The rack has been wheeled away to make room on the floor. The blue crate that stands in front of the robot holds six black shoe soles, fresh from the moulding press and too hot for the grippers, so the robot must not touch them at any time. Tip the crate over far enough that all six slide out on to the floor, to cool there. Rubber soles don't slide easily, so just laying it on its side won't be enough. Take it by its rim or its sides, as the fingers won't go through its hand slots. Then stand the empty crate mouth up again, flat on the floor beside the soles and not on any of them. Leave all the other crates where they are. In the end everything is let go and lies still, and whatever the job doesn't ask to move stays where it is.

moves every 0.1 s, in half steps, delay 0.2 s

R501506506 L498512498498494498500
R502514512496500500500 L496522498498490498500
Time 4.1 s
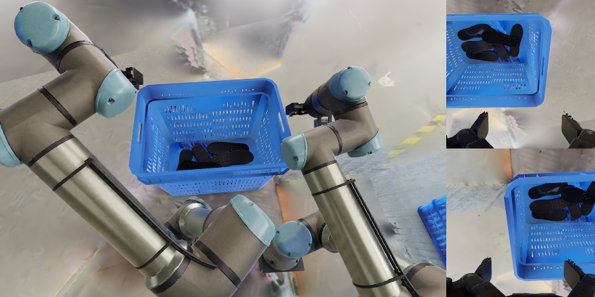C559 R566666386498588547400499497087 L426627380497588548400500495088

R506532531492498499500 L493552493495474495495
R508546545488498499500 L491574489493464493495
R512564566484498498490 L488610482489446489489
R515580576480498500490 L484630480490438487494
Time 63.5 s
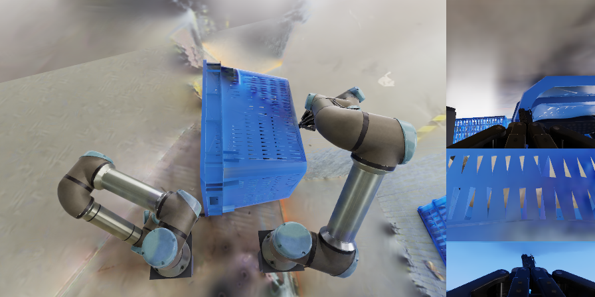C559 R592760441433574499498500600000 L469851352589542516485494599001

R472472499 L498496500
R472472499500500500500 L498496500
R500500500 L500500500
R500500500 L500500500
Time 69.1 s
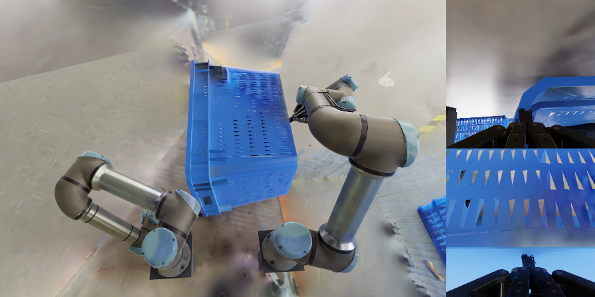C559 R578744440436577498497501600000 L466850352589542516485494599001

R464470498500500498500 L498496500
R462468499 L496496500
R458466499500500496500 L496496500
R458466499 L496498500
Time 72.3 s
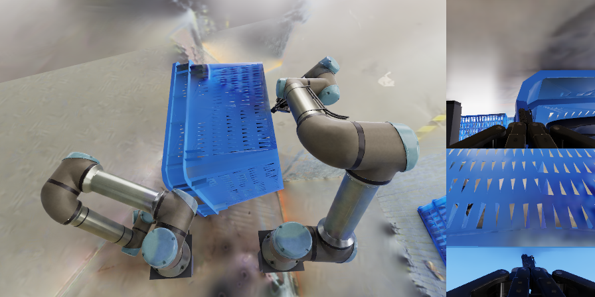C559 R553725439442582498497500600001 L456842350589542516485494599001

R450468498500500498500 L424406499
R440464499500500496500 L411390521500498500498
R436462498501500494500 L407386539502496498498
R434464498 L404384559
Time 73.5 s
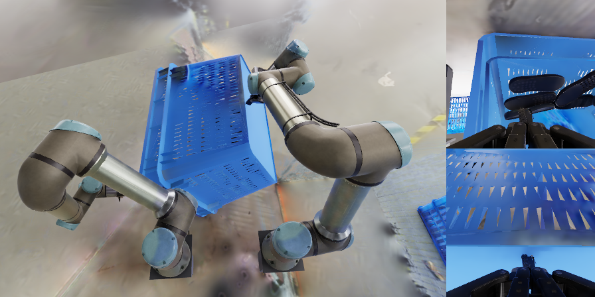C559 R522710438450587497496501600001 L408784373589539523479492597001

R454482498 L440426545500496498498
R452482498502500496500 L469460526
R438480496 L486482512
R430478495501500494500
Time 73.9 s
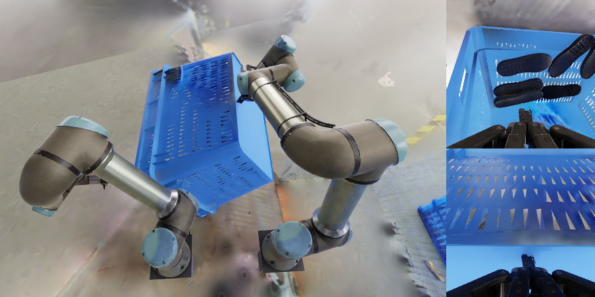C559 R514707438452587497496501600001 L396771381589539524477492597001

R434480496
R440484497500500496500
R444488497500500496500
R450490498
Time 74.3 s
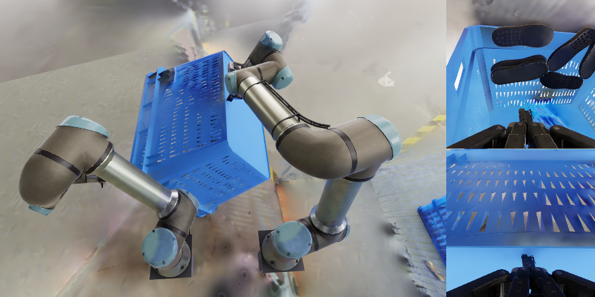C559 R501703437454589498496501600001 L396770382589539525477492597001

R456492499500500496500
R462494499
R464494500500500496500
R466496500 L498500500
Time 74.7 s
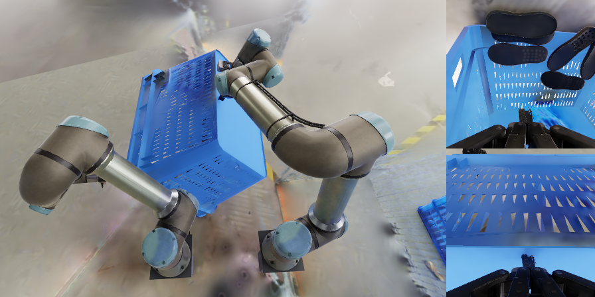C559 R493702437456590498496500600001 L396770382589539525477492597001

R466496498
R466496498500498498500 L492508499
R500500500500500500500 L500500500
hold
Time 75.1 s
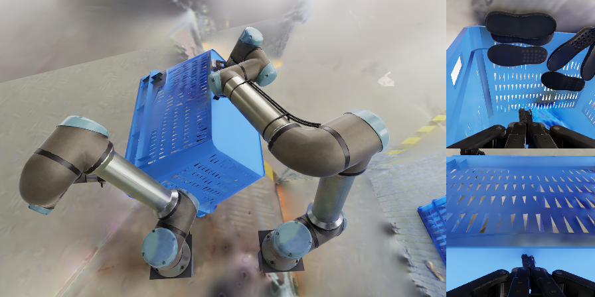C559 R489701437458591499497500600001 L395770382589539525477492597001

R524504499 L516486500
R518502500 L514488500
R514500502 L512490501
hold
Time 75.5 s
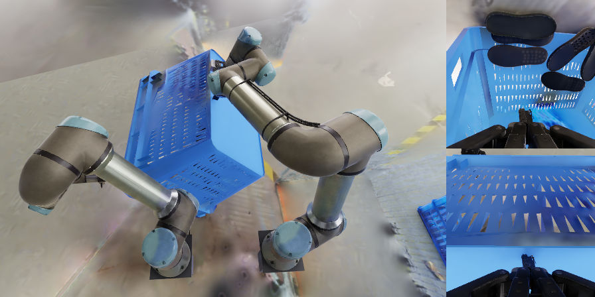C559 R489701437458591498497500600001 L395769382589539525477492597001

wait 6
R492496497 L500502500
R487494494 L498502500
R477492493 L494506499
R471492492 L492508501
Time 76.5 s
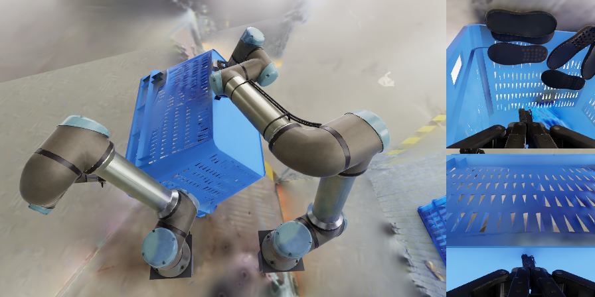C559 R490701437458591499497500600001 L396769382589539525477492597001

R465494494500496500500 L486514500
R500500500500500500500 L500500500
L500500500
R500496500 L504496499
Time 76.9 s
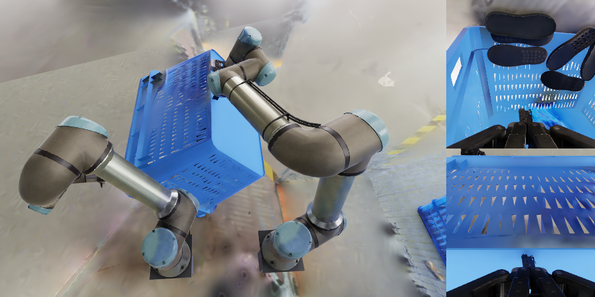C559 R490701437458591499498500600000 L394770383589539525477492597001

R510500501
R508500501
hold
hold
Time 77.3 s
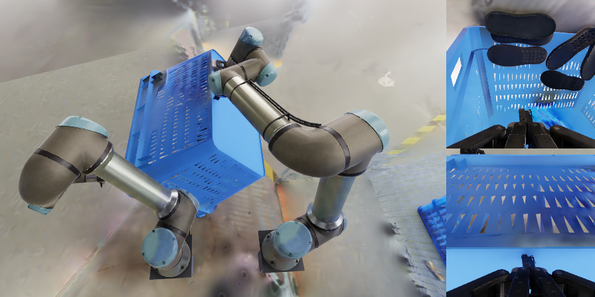C559 R489701437458591499498500600001 L394770383589539525477492597001

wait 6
R494498497 L498502500
R488496497500498500500
R480494496 L494502501
R476494497 L492502501
R470498498 L488508501
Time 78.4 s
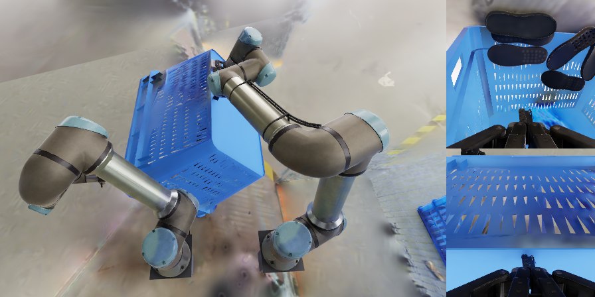C559 R488700436458591499497500600000 L394770382589538524477492597001

R468500500 L486512500
R466500502500498498500 L482516500
R466500502 L480516500
R466500500499500496500 L480518500
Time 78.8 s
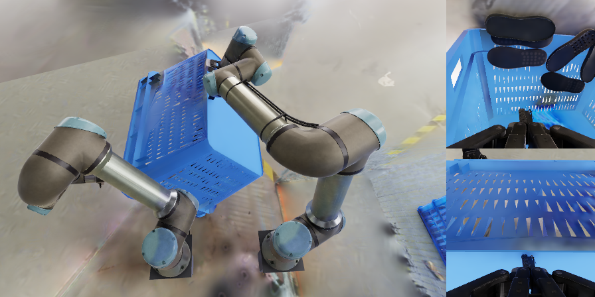C559 R482699436458591499497500600001 L392772382589539525477492597001

R466502500 L480518500
R468502500 L482518500
R468502500500500498500 L480518500
R468504500 L480518500
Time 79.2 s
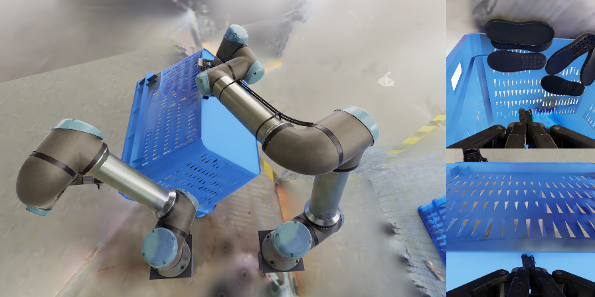C559 R476698436460592498496500600001 L388776382589539525477492597001

R468504500500500496500 L480518500
R468504502 L482518500
R468504500 L482518500
R468504500498500498500 L480520500
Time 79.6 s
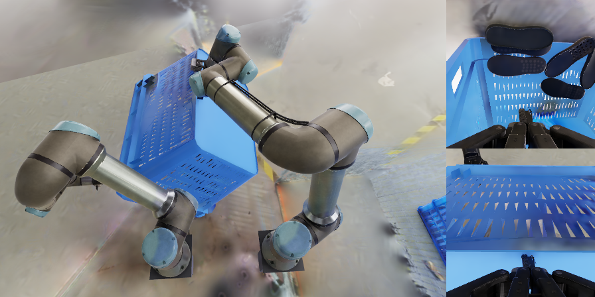C559 R471698435461592499496500600001 L385779382589539525477492597001

R468504500 L480520500
R480504502500498498500 L482520500
R492502503 L484518500
R533502510504496499500 L482522500
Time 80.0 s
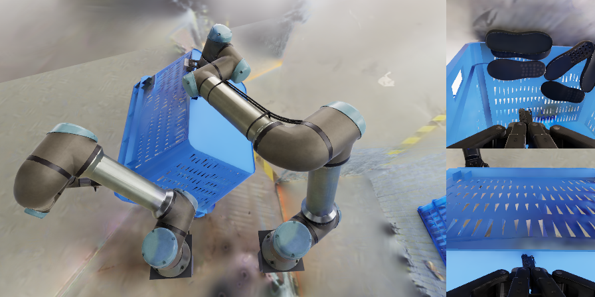C559 R465698435462592498496500600001 L382782382589539525477492597001

R565500516506494499500 L478526499
R604500521510490499500 L474536501
R616496522512488499500 L470540500
R626496524514488500500 L470546500
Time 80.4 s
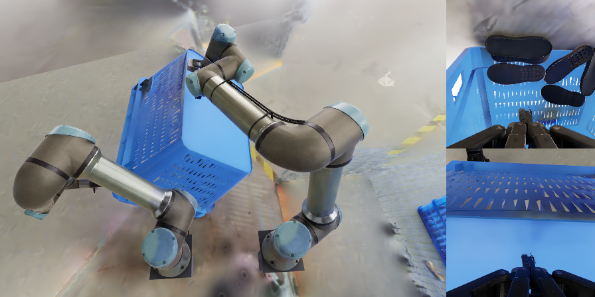C559 R472699437463593500493497600001 L378786382589539525477492597001

R626496526514488500500 L470546500
R628496524512488499500 L472546501
R626496524512488499500 L472546501
R624496523512488499500 L476546501
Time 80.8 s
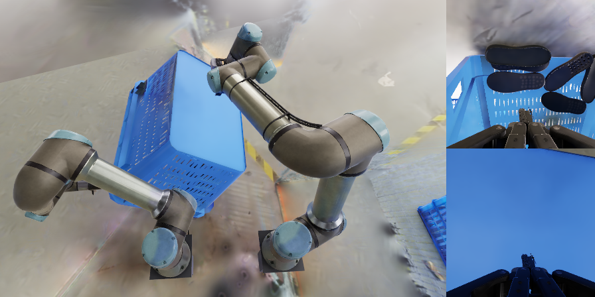C559 R494698441462593505485489598001 L373795382589539525477492597001

R622498523512488501500 L476548501
R618496523512490501500 L478548501
R616498521510490501500 L478550499
R606498519510490499500 L480546500
